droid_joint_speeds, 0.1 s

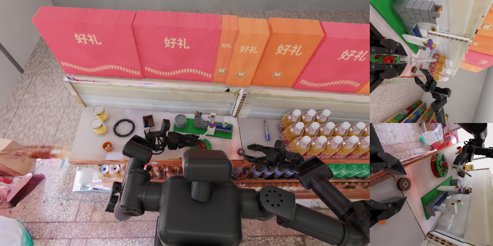R joints -92 -108 119 -122 -51 -6 41, 330 -262 31, 36 78 -50, 91 -42 0, 52. L joints 1 22 0 -141 27 61 -54, 350 10 89, 22 -95 -24, -92 -28 27, 16. Camera -167 46 1088, 53 3 -85, 8 -100 1

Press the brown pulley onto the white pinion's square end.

[0.00, 0.06, 0.02, 0.02, 0.01, -0.01, -0.03, 0.48, 0.00, 0.00, 0.00, 0.00, 0.00, 0.00, 0.00, 0.95]
